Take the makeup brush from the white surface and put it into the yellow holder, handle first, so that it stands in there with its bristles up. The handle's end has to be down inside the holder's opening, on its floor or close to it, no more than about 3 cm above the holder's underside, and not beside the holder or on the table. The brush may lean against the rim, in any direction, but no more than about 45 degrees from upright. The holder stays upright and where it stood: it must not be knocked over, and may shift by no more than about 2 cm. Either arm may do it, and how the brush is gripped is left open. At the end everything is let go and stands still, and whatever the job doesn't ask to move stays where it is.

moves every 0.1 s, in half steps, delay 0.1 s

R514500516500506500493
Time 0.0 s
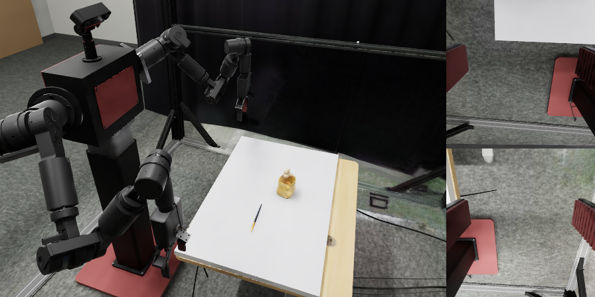C534 R467703400502600500466500406086e416672391 L523706618498600502468501405087e495677654

R528498524501514502493
R548500545505522502490
R563500563505532502495e549482536
R570500571505538502492e552480545
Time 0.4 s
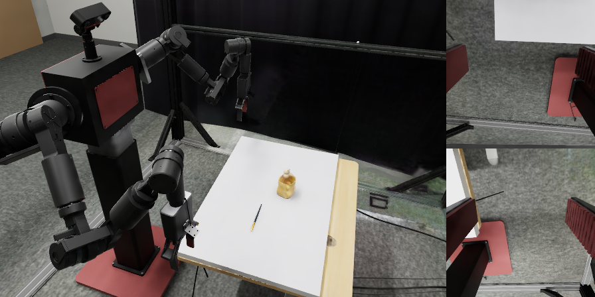C534 R474704407500600502453501412076e421671397 L523706618498600502468501405087e495677654

R572502572508542504494
R573504574510546503491
R570504571510546503495
R567506568508546504492
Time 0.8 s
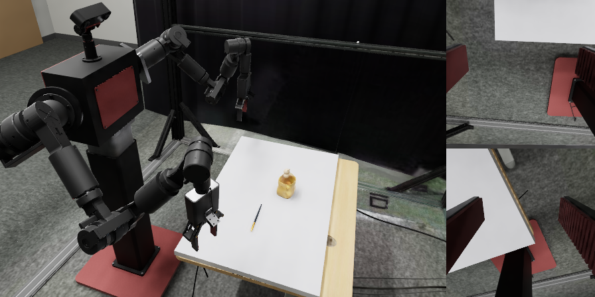C534 R489704423499600508427505432066e432668409 L523706618498600502468501405087e495677654

R567508568508548504494
R564510566510548503491
R563512565510548505495
R565516564508548506492e524478555
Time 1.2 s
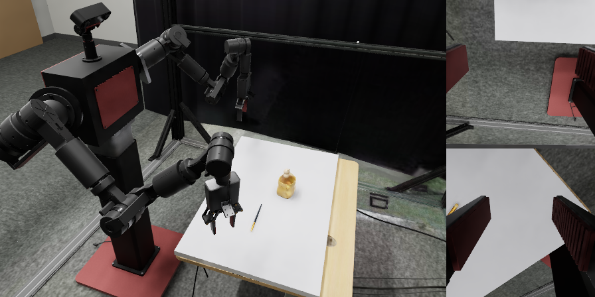C534 R502706439500599514407505463056e439665424 L523706618498600502468501405087e495677654

R567520568508548504494
R568526565510546503492
R567532568510544503500
R565546568508544504500
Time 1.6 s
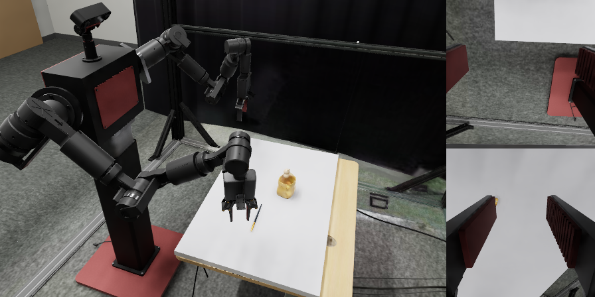C534 R516711454503598520400504498046e443660437 L523706618498600502468501405087e495677654

R564556566508542504500
R550566552506532504500
R537572538505524502500
R519560519503518503500
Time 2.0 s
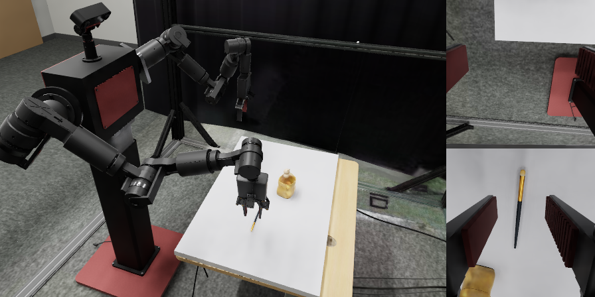C534 R529722468508597524403501526045e445657447 L523706618498600502468501405087e495677654

R506546504503512501500
R502526493500508500500
R502510489
R500504489
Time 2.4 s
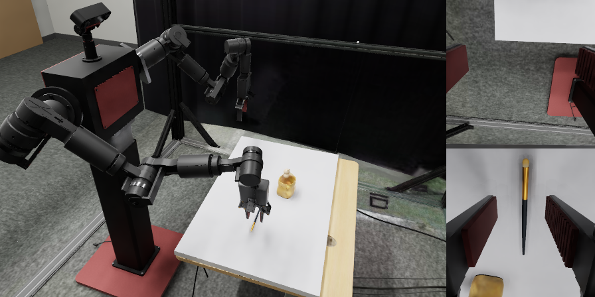C534 R530729471509596525405500533045e444658449 L523706618498600502468501405087e495677654

R500504487
R500504487
R502502487
R501502491
R501502496
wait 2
R498510507500500500493
R496520514500500500493
R499526515501500502487
R501530515501500502493
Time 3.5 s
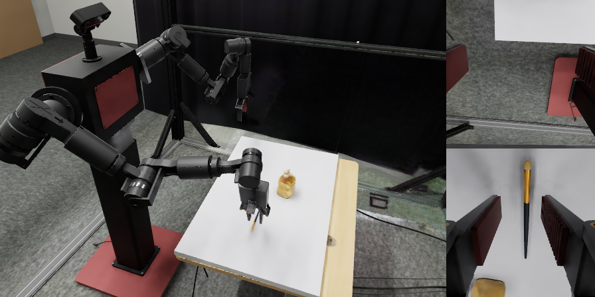C534 R531732471509597525406500534036e443658449 L523706618498600502468501405087e495677654

R499522509500500500488
R500514506500500500494
R501508504500500500495
hold
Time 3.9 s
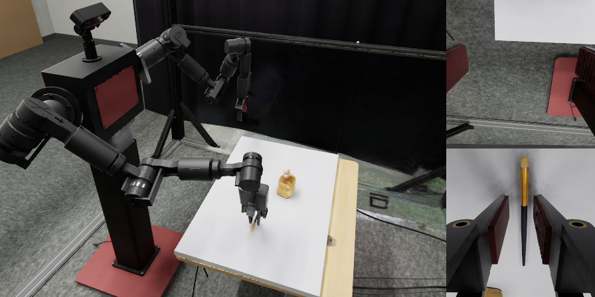C534 R531736473509597525406500534023e443659450 L523706618498600502468501405087e495677654

hold
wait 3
R500504500
R500506500
R500506500
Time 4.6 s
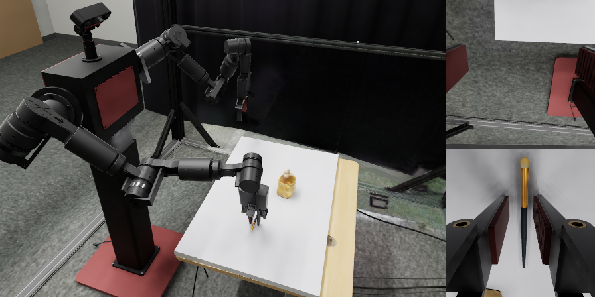C534 R531737473509596525406500534023e443659450 L523706618498600502468501405087e495677654

R500504500
R500504500
R500504500
R498506501
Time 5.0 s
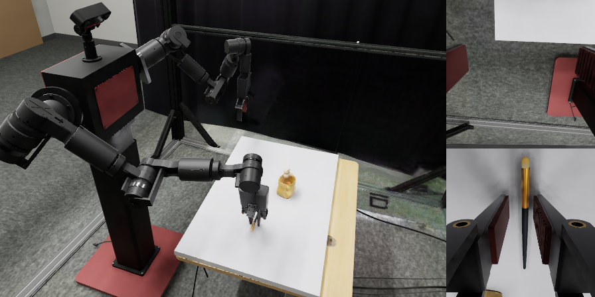C534 R531737473509596525406500534023e443659450 L523706618498600502468501405087e495677654

R498506501e498504488
R500506500e500504487
R500500500
R500500500
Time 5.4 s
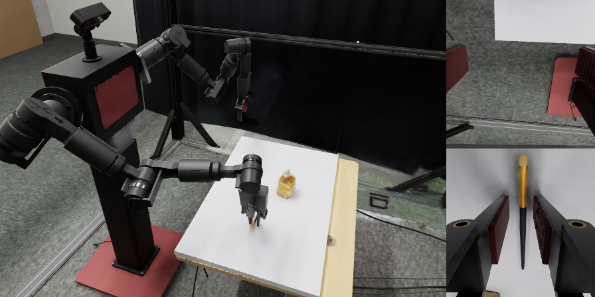C534 R531738474509596525406500534023e443659449 L523706618498600502468501405087e495677654

hold
hold
R500502500500500500477
R499502498500500500477
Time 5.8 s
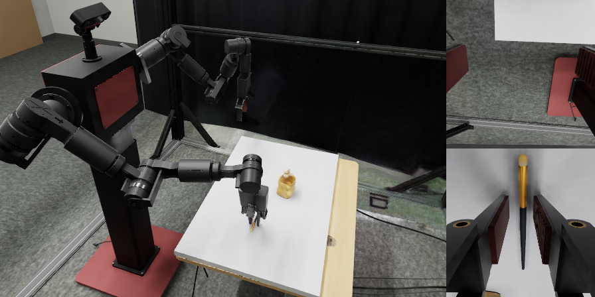C534 R531738474509596525406500534018e443659448 L523706618498600502468501405087e495677654

R497502499500500500487
R500502500500500500495
R500502500500500500495
R499500498500500500495
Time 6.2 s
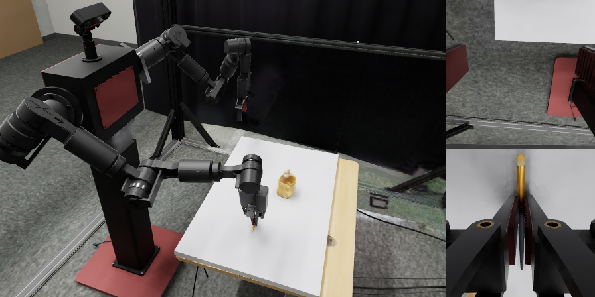C534 R531738473509596525406500534005e443659448 L523706618498600502468501405087e495677654

R499488498
R500476500498498501495
R505454502491488493495
R508436506485480486495
R515428512479472482495
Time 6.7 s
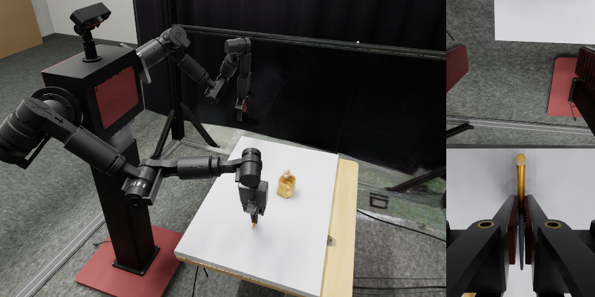C534 R531733473510597521404504529005e443659449 L523706618498600502468501405087e495677654

R521422516475466477495
R524424519472466476495
R524432521472466476495
R528436524472464476495e504494492
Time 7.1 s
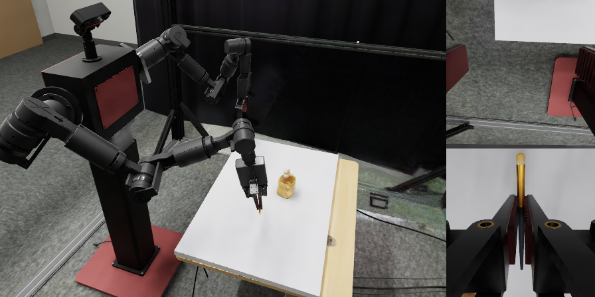C534 R535718476523597507403522503005e442659452 L523706618498600502468501405087e495677654

R528440524472464476495e504492488
R532442525472462476495
R532448525472464476495
R535450528472464476495
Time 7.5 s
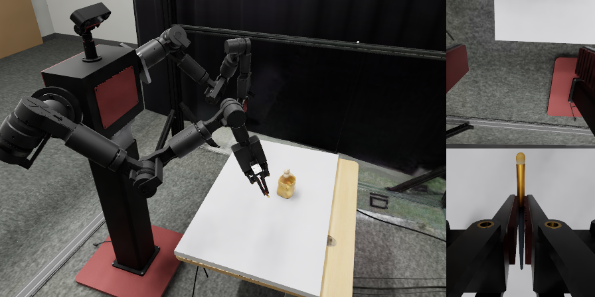C534 R540706482539592497411536470005e442658452 L523706618498600502468501405087e495677654

R534454530472466476495
R537454532472464476495
R537456533472464476495e505492483
R540460535472466476495
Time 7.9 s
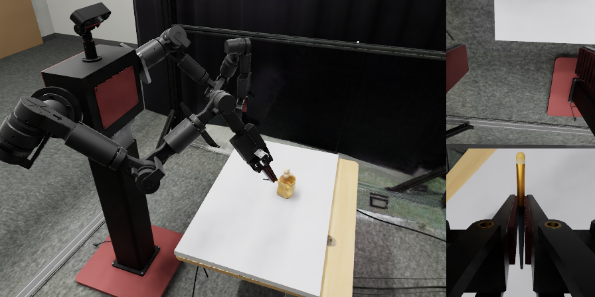C534 R548696489556582491431541441005e442658451 L523706618498600502468501405087e495677654

R542460536472464476495
R546464539472464476495
R549468542472464476495
R553474547473466478495
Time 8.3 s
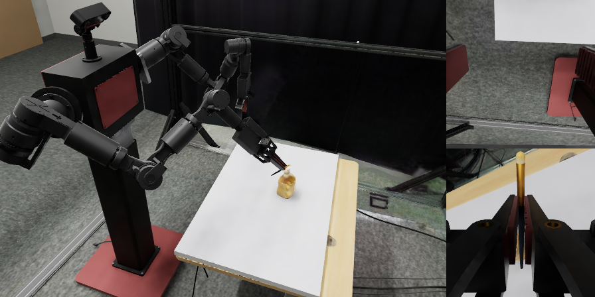C534 R558688497572569493457537417005e443656447 L523706618498600502468501405087e495677654

R556480550473466478495
R555492548478470480495
R549502542481476483495
R537508532485484488495
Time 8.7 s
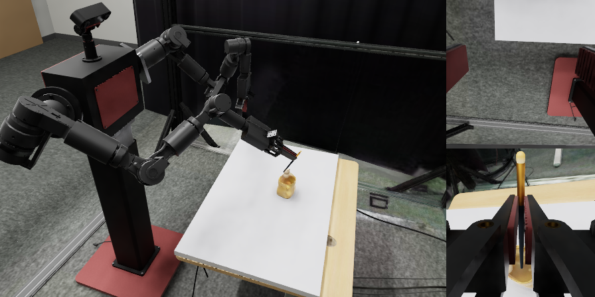C534 R569685507583556500483525405005e444655447 L523706618498600502468501405087e495677654

R525510523491490493495
R512506511497494497495
R503502503
hold
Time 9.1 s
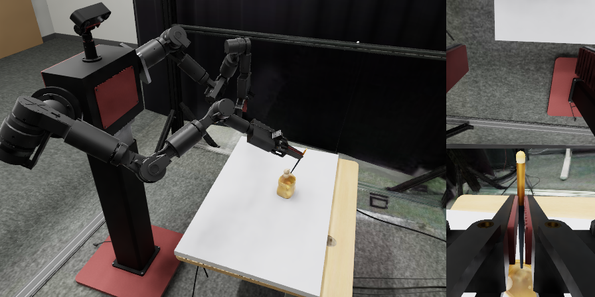C534 R574686510585552502490520403005e444654447 L523706618498600502468501405087e495677654

hold
hold
R492514501
R485528501
R485550505
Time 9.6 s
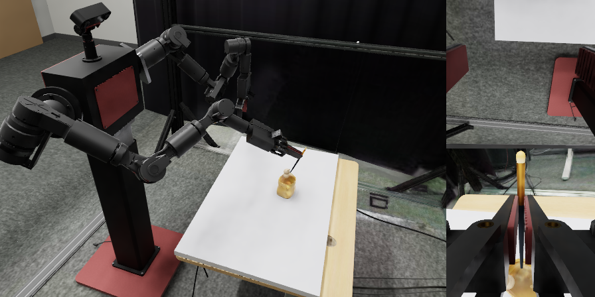C534 R573687510586552503491520403005e444655447 L523706618498600502468501405087e495677654

R486566509
R487576511
R486576509
R488564508
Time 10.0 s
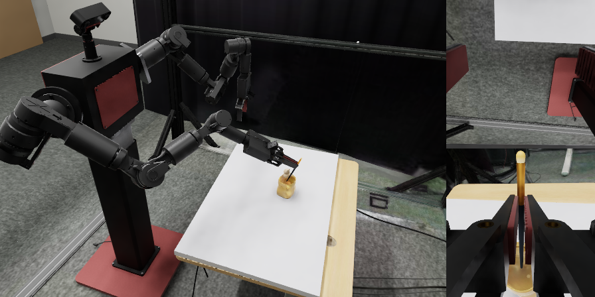C534 R571700511586551503491520403005e441660448 L523706618498600502468501405087e495677654

R490554508
R491540505
R493532505
R496520501
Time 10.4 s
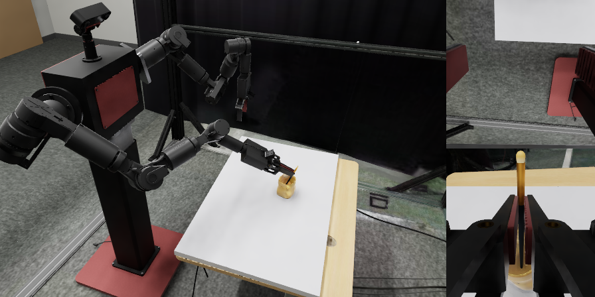C534 R569710512586551503491520402005e438663449 L523706618498600502468501405087e495677654

R496514501
R498506501
Re506492498
Re506492498
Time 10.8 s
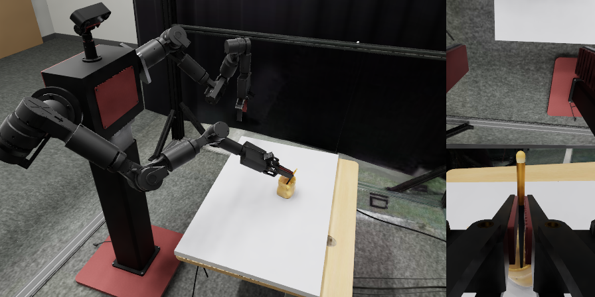C534 R569713513586552503491520402005e437664450 L523706618498600502468501405087e495677654

hold
hold
R501500502500500500520
R501500502500500500520
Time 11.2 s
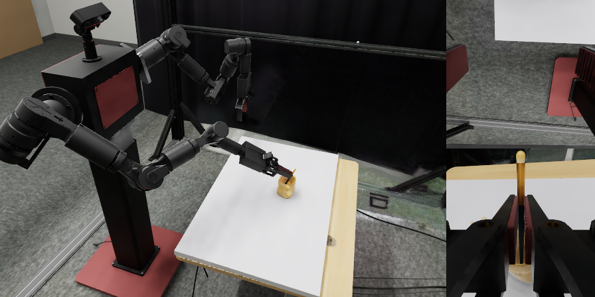C534 R568713514585552503491520402006e438664450 L523706618498600502468501405087e495677654

R500500500500500500517
R500500500500500500505
hold
hold
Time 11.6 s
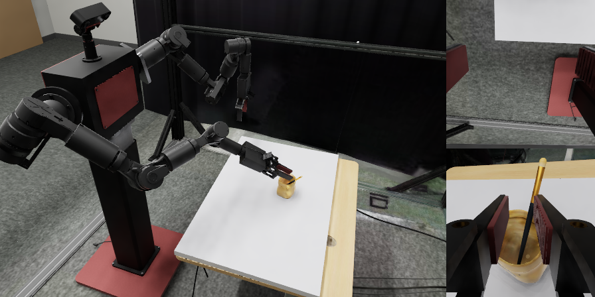C534 R568713514585552503491520402023e438664449 L523706618498600502468501405087e495677654

hold
R489492498500500500516
R478484499500500500516
R460468501500500500522
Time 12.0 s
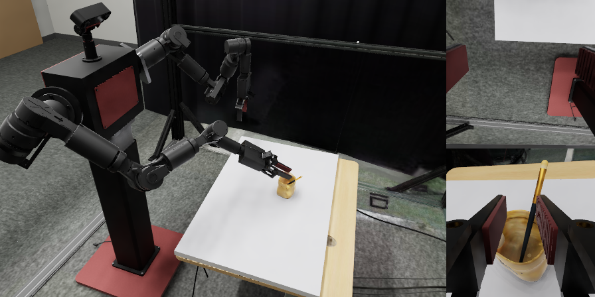C534 R567711514586552503492520402032e437664448 L523706618498600502468501405087e495677654

R448454497500500500513
R442438499500500500508
R437430497
R447432500
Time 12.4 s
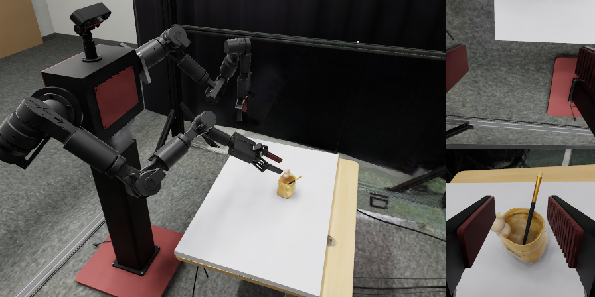C534 R556700514585552503491521403048e437666443 L523706618498600502468501405087e495677654

R457440498
R470454500
R479468501
R489484500
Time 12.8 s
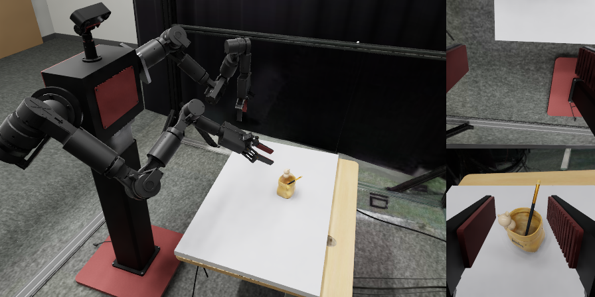C534 R548690514585552503491520403048e437666441 L523706618498600502468501405087e495677654

R496494501
hold
hold
hold
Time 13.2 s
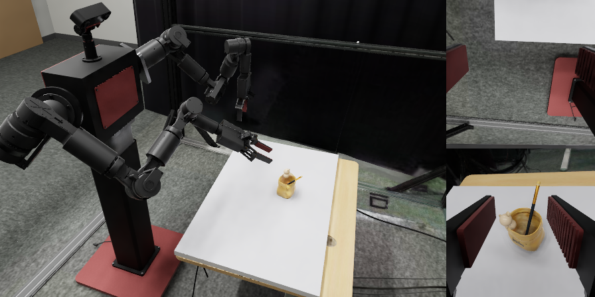C534 R547689514585552503491520403048e437665441 L523706618498600502468501405087e495677654

hold
hold
hold
hold
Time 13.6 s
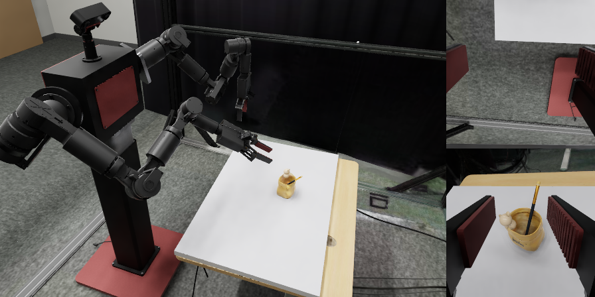C534 R547689514585552503491520403048e437665441 L523706618498600502468501405087e495677654

hold
hold
hold
hold
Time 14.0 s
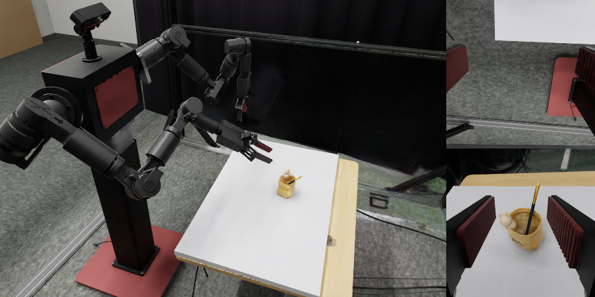C534 R547689514585552503491520403048e437665441 L523706618498600502468501405087e495677654

hold
hold
hold
hold
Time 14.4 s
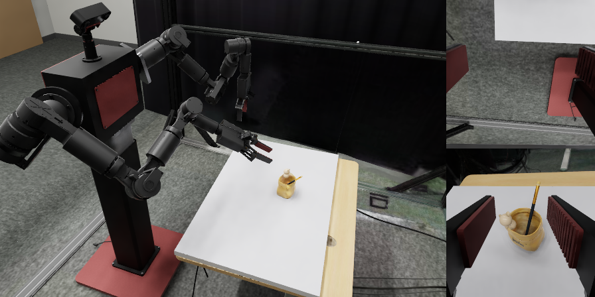C534 R547689514585552503491520402048e437665441 L523706618498600502468501405087e495677654

done
